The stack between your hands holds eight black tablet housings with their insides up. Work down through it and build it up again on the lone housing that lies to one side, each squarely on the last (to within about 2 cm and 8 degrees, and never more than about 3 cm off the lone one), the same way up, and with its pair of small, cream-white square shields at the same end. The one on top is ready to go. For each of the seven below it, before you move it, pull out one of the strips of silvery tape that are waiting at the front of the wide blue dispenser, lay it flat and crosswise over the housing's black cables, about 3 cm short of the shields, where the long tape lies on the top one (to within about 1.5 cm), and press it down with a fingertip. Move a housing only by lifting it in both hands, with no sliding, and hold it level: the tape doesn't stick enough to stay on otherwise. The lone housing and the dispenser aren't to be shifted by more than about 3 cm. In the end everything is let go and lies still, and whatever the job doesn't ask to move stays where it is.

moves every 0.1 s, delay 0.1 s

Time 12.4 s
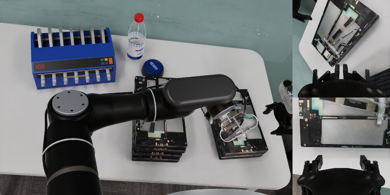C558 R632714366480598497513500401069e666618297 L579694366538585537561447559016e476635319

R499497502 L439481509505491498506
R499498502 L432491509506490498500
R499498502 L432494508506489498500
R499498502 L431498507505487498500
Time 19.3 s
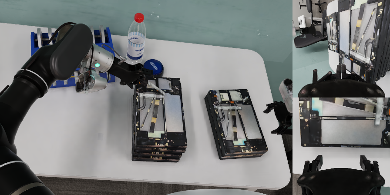C558 R632714366480598497513500401069e666617297 L523682377582557502557418501001e443633302

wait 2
R496498500 L500504500499500503500
R492497499 L499508500499501507500
R481493498500501500500 L497516500499502514500
R473489498 L495522500498502519500
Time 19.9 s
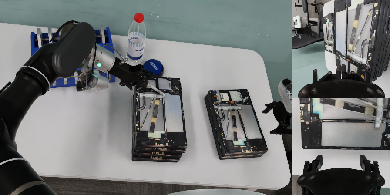C558 R629713366480598497512500401069e666616298 L523685376577563501563423502001e445631304

R467486498500501501500 L493523500499502523500
R467486498 L491523500500502525500
R467486498 L494518500500501523500
R466486498501501500500 L496515500500501521500e522469515
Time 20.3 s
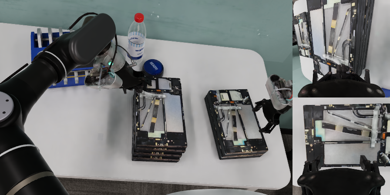C558 R617708364479598497510499401069e665615299 L520694376553585497585447503001e450622310

R466487497 L497509500501501514516e517473511
R466487497 L495505501501501508516
R467486497500501500500 L494502500500500504512
R467486497 L496499499
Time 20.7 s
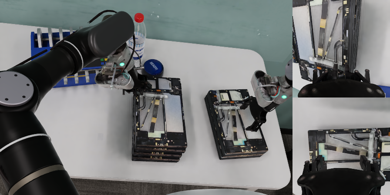C558 R603703362480598498508500400069e662612303 L519698376538593497593462502014e456613314

R467486498500501500500 L498495500500500503500e506484502
R466486498 L500493500500500505500e511478504
R466486498501501500500 L509492501502501509485
R467487497 L517495500502500510485
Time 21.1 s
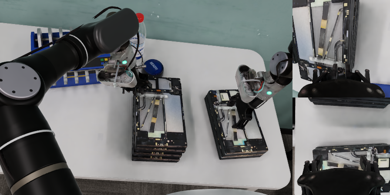C558 R590697361480598498505499400069e657610308 L519696376532595497595468503011e459608315

R467487497 L525500498502501509493
R467487497500501500500 L524506499503500508500
R467487496 L517510499503500505500
R467488496500501501500 L510511499502501503500
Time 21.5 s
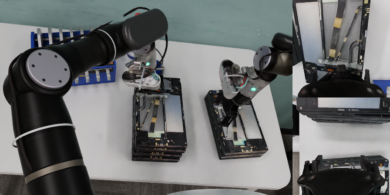C558 R576692360480598499504500400069e651608313 L528696377521598500598479503000e468603318

R471489497 L504512499
R475491498 L502513497
R485494499500501500500 L500509498e504500501
R493497500 L500506498e504498501
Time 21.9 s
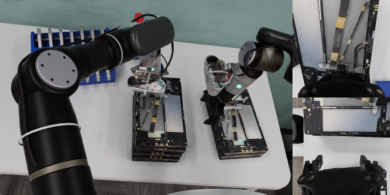C558 R565687358479598499503500400069e646607318 L530700376519598501598481502000e471604319

R498500500 L500505498
L500505498
L500505498
L500505498
L500505498
L500505498
L500505498
L500505498
L500505498
L500505498
L500505498
L500505498
L500505498
L499501498
L499498497499499501500
R499502500 L491494492500493499500
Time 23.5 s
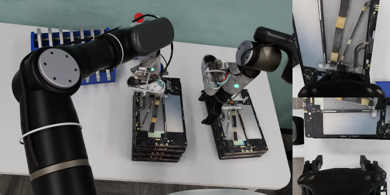C558 R564687358479598499502500400069e645608318 L530700376519598501598481503000e470603319

R498503500 L483490487501488498500
R493513500 L469492479501479497500
R489521500e489505508 L463495473501473496500
R488528498e488508509 L464502472500475496500
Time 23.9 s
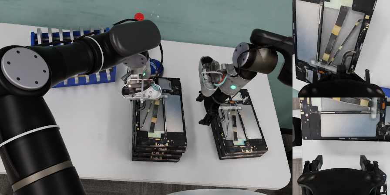C558 R562690358479598500502500400069e643609319 L521697371522597508593477527000e459598313

R491531499 L472506475501478496500
R494526498 L484513483500483497500
R497520497 L494517490500489498500e487514494
R499511499 L500515495500494498500e493515499
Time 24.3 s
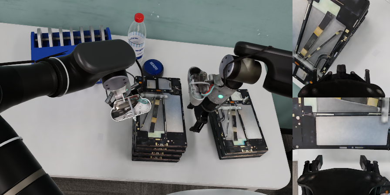C558 R559701358479598500502500400069e640613322 L511700363523596517580472553000e446598303

R500505499 L502511495499497498500
L502505498
L501502498
hold
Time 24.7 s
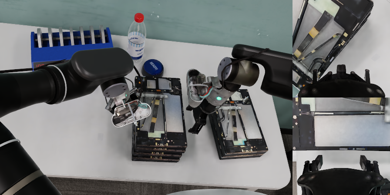C558 R559703358479598499502500400069e639614323 L511703362523596517577471556000e444601303

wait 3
R498501500 L502501500
R497501500 L503501500
R495500500 L506500500
R493498500 L508499500
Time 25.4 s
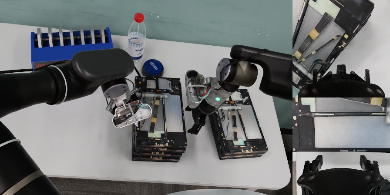C558 R558703358479598499502500400069e638615323 L512703362524596517577471556000e445601304

R490497500 L509499500
R490497500 L509498500
R491495500e492491503 L508496500
R490493500e493489502 L510493500
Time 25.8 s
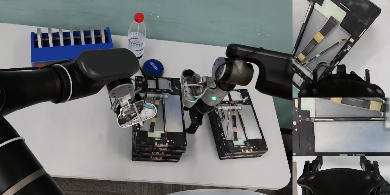C558 R556703358480598499501499400070e636614324 L514703362522596518577472557000e446601305

R492488501 L512489499
R493484501 L513484499
R501482501 L521483499501501497500
R508482501 L529483498501501496500
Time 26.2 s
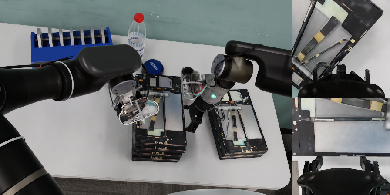C558 R556700358481598499501499400070e636611324 L514700363521596518577473558000e447600305

R521486502501497502500 L541486498502501495500
R531489503502497502500e523486483 L551489499503501495500
R541493502501498502500 L561493498503502494500e523510518
R546495502500497502500 L566495498503501492500e526515519
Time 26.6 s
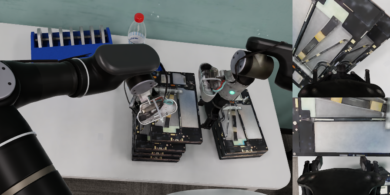C558 R569697360481598500502500400070e644607318 L527697364523595521575469559000e453599309

R548496502500497502500 L568496498503500492500
R548497502500497502500 L568496498504501492500
R548497502500497502500 L568496499504501493500
R548497503 L568496499503500493500
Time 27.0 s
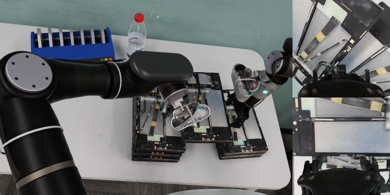C558 R592697362481598499505500400070e656606308 L550697365529592527571461558000e464605317

R548497503500498502500e521510476 L568495500504500492500e538519513
R547497503500498502500e519512477 L567495500504501492500e537521511
R540502502500498502500 L560500499503500493500
R534507502500498502500 L554504499503500494500
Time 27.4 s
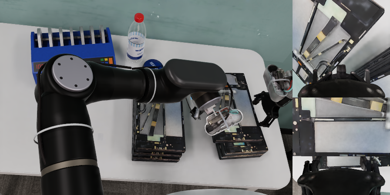C558 R617698365482598499508501400070e664609299 L575698367535588533566453558000e480612322

R523510500499498502500 L543508498503501495500
R514512500 L533508498502501495500
R503510499 L522507497501501496500e510518500
R496509498 L515506497501502497500e504517500
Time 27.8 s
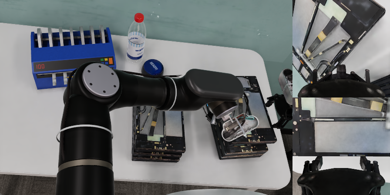C558 R627703366482598498509500400070e666611296 L585703368537586535565449557000e489617324

R492504498500498503500 L511501497500502497500
R491499499500498503500e501505499 L510496497
R491497499 L510494498
R490497499 L510494498
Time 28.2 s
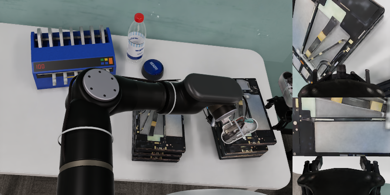C558 R628705366482598498509500400070e666613296 L586705368537586535565449557000e489621324

R491497499 L510494498
R491497499 L510494498
R491497499 L510494498
R491497499 L510494498
R491497499 L510494498
R491496499 L510494498
R491496499 L510494498
R491497499 L510494498
R491497499 L509494498
R491501499 L510498498
R491506499 L511503498
R493515499 L511513497500500498500
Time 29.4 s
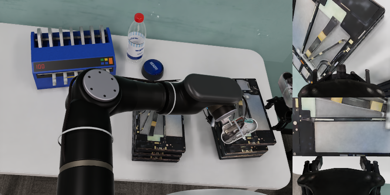C558 R628706366481598499509500400070e666613296 L586706368538586535564449557000e489622323

R493523499500497502500 L512520496
R493523498499497502500 L512521495
R493520498 L511518496e505523496
R491513498 L509511497e502520497
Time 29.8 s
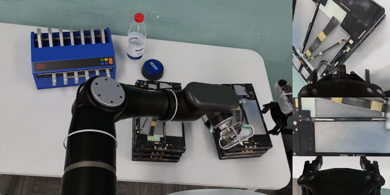C558 R629715366482598499510501401070e665616298 L587715368537586535564449557000e492627323

R491508497 L509506496
R493502500e501507499 L506501498
R496500500e502506498 L504500498
R501499500 L500501498
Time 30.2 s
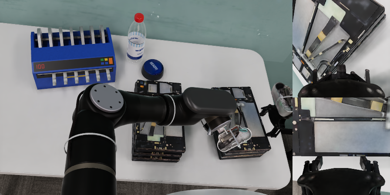C558 R629718366481598498511500401069e665618299 L587718367538586535564449557000e491631322

R506499501 L496502497e491508498
R507499501 L494502497e490509498
R508499501 L494502497
R504499500 L498500498
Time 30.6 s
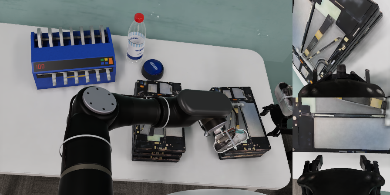C558 R631718366480598498512500401069e665618299 L586719367539585535563447556000e489633322

hold
hold
hold
R500496499 L499492500
R500492499 L499484500
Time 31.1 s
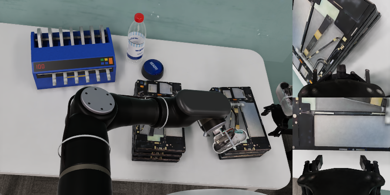C558 R632718366480598497512500401069e666618298 L585718366539585534564448557000e487632322

R500484501 L497464502
R500478502 L495450502501499500500
R499479503 L482448505503497499500
R499483502 L469455505503496499500e463483497
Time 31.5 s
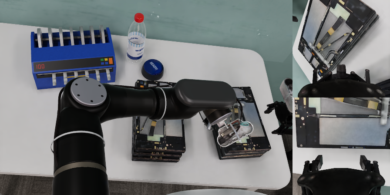C558 R632712366480598497512499401069e667617297 L583704366539585535563448557000e482627322

R500491501 L449471507504493499530e449491490
R500496501 L439480508505491497530
L430490507505489498523
L429494508506488498506
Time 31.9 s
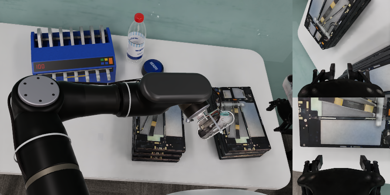C558 R632709366479598497512500401069e667616296 L557693369535581547553442562029e459622315

L429497507506488498500
L428498507506487498500
L428501506506486498500
L428502506506486497500e459507455
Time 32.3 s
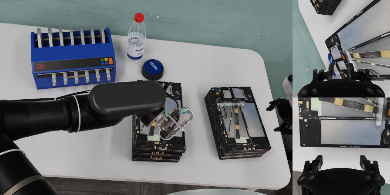C558 R632709366479598497512500401069e667616296 L530691372528575559541435564029e441621302

L429508505506485497500e465511454
L429514505506483497500
L431522504507482497500
L431527504508481497500
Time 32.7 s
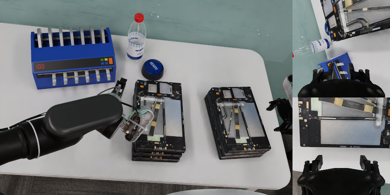C558 R632709366479598498512500401069e667616296 L497694376514565575520424562029e428624283

L429531503507480497500
L428532503507480497500
L431530505507481498500
L434529506507481498500
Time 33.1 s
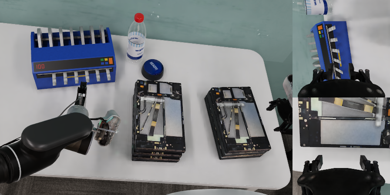C558 R632709366479598498512500401069e667616296 L469706377494555583499417555029e425629274

L449523510505486498500e502518493
L463519512503491499500e503516498
L481510512502495499500
L492506509
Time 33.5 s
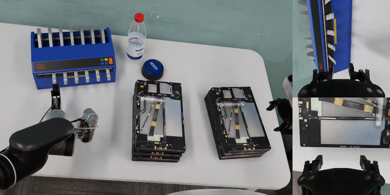C558 R632709366479598498512500401069e667616296 L454712380483550585490414549029e425634272

L499502506
L499500503
hold
hold
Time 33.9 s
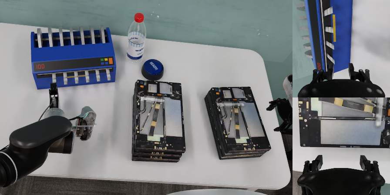C558 R632709366479598498512500401069e667616296 L452713382482550585490414549029e426635273

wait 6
L500500503
L499500506
L497500513
L496499519
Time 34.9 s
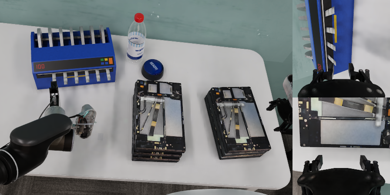C558 R632709366479598498512500401069e667616296 L452714384483551584489414550029e426635274

L496498519
L496498517
L497499510501500501471
L498499505501500501471
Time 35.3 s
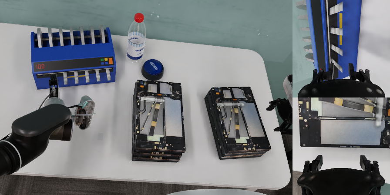C558 R632709366479598498512500401069e667616296 L451713391483550585489414549024e428636278

L499500502500500500483
hold
L500500500
hold
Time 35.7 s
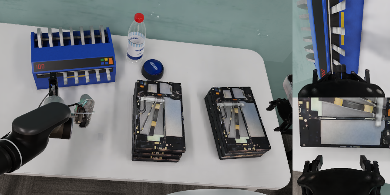C558 R632709366479598498512500401069e667616296 L450713392482550585490413549001e428636277

L501500494
L502500488
L504501475
L506502465
L511500459499503500500
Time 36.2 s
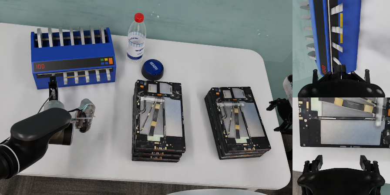C558 R632709366479598498512500401069e667616296 L451712386482549585490413548001e426635274

L515497458499505500500
L525488470498513500500
L534480482498521501500
L538468498499528501500
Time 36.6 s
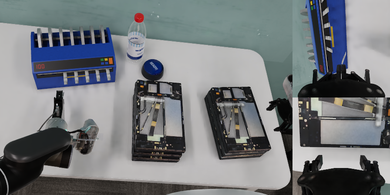C558 R632709366479598498512500401069e667616296 L460709373494551586498414551001e423629266

L543465505499533501500
L541460510500533502500
L539460511500533502500
L540462512500533501500
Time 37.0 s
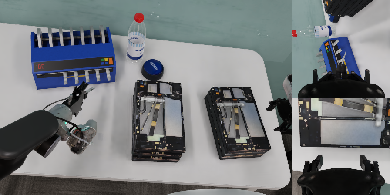C558 R632709366479598498512500401069e667616296 L480695374535554577524416548001e421623263

L540468511500532501500
L543480508501532502500e511513534
L544489506501532502500e516517541
L547500501499532500500
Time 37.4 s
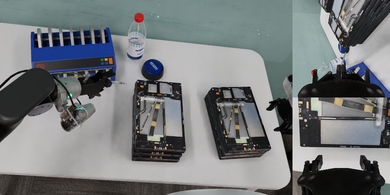C558 R632709366479598498512500401069e667616296 L499685376567555550546417531001e425624274

L546504501498533501500
L542504501498530501500
L539503503499526501500
L527503503500518501500
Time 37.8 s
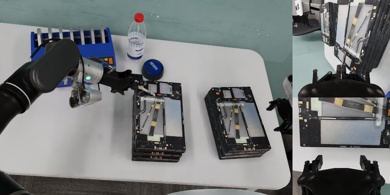C558 R632709366479598498512500401069e667616296 L518687375581557511557418507001e436630295

L518500503500511500500
L505501502499505500500e511492512
L502501501e504492505
L497502501
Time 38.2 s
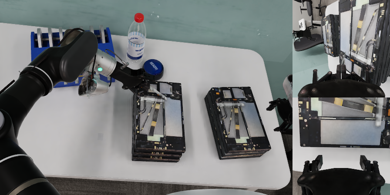C558 R632709366479598498512500401069e667616296 L525687376582557499557418499001e445630305

hold
hold
hold
R495499500 L499505500500500504500
R490498499 L498508500500501507500
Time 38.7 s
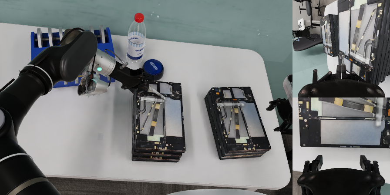C558 R632709366480598498512500401069e667616296 L524688376581558499558419500001e446629305

R480495498500501500500 L499514499499502513500
R471492498 L497522500499502518500e514481513
R466491497501501500500 L496522500500502522500e516475515
R465491497 L490524500500502526500
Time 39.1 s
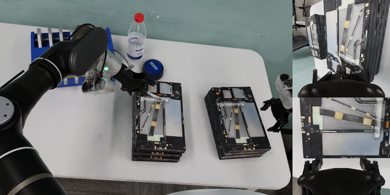C558 R624707365480598498509500400069e666615297 L523695376567574497574433500001e449625309

R464491496500501501500 L494518499501502523500
R464491496 L496514499501501520500
R464492496500501500500 L498508499501501513516e517479509
R464492496 L499504499500501508516e513481507
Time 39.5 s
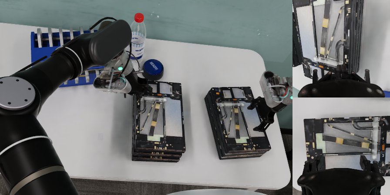C558 R608703362480598499506500400069e664613300 L521702376541591496591459499004e456617314

R464491496500501500500 L494502499500501505512
R465492496 L495500500
R465492495500501501500 L497496499500500503500
R465493495 L500493499500500505500e510480503
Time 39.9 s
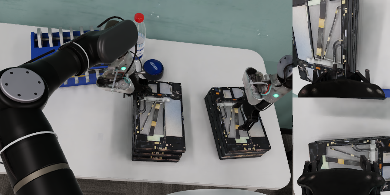C558 R594699361480598499503500400069e659611306 L519702376535594496594465500015e460612316

R465493495500501500500 L511492499501500508485e521475507
R464493495 L517495499502500511485
R464493495500501500500 L523501497503501509493
R465493495 L523506497503501508500
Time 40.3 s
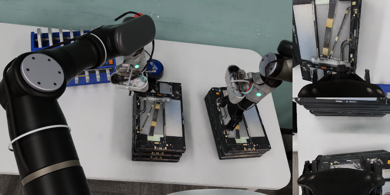C558 R582696359480598500501500400069e655611311 L525700376525597498597475500000e466606318

R466493495500501501500 L517510497502500505500
R466493495 L512511498501500503500
R474495496500501500500 L503512498
R481496497 L501513497
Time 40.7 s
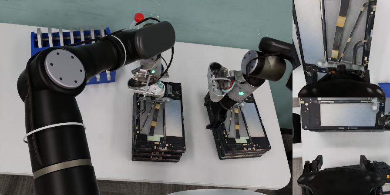C558 R568693357480598501498500400069e648611316 L532703376519598500598481499000e473605320

R490499498 L499510498e503500501
R496500499 L500507497e503497500
Re498493500 L500506497
Re498493500 L500506497
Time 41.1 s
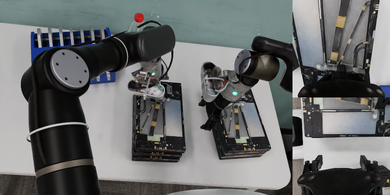C558 R565692356479598500498500400069e646611318 L531705376519598500598481499000e475605321

L500506497
L500505497
L500505497
L500506497
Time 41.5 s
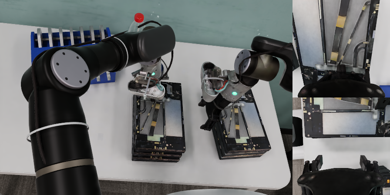C558 R565692356480598501498500400069e646610318 L531705376519598500598481499000e475605321

L500506497
L500505497
L500505497
L500506497
L500506497
L500505497
L500505497
L499502496
L499499496
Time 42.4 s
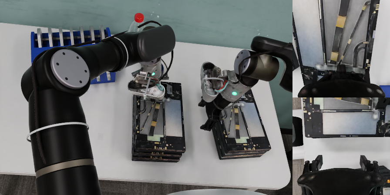C558 R565692356480598500498500400069e646609318 L531705376519598500598481499000e474604320

R499502500 L491494491500494499500
R498504500 L482490487500488498500
R493514500e492500506 L468492480501479497500
R489522500e488505509 L462496473501473496500
